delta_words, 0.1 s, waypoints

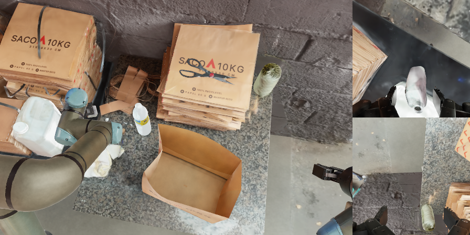R 436 831 204, 8 89 45, -98 -1 19, 87. L -452 1242 498, -33 94 3, 30 13 -94, 58. Camera 1254, 0 92 40, 100 0 0

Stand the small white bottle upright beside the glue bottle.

L left 8 down 24 tipaway 0 close 1
